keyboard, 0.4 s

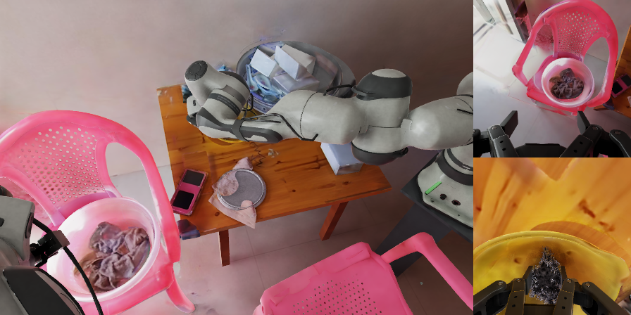R -25 915 826, 23 94 26, -78 2 63, 43. L -334 536 186, -32 87 37, 75 -1 66, 88. Camera 947, 0 80 60, 100 0 0

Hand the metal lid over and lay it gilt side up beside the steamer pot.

R> a7 r29 s9 k1 j3 z13
